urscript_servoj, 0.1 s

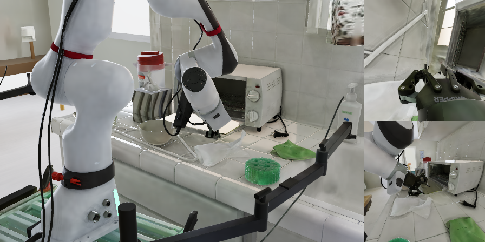R joints 3 15 -12 -139 141 154 -65, 552 -71 50, 73 14 -67, 66 12 74, 50. Camera -646 -658 529, 81 50 -32, 52 -85 -1
servoj([0.0531, 0.2676, -0.2067, -2.4243, 2.4680, 2.6797, -1.1318])
rq_move(113)

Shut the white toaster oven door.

servoj([0.0423, 0.1882, -0.2156, -2.4684, 2.4620, 2.6307, -1.1470])
rq_move(115)
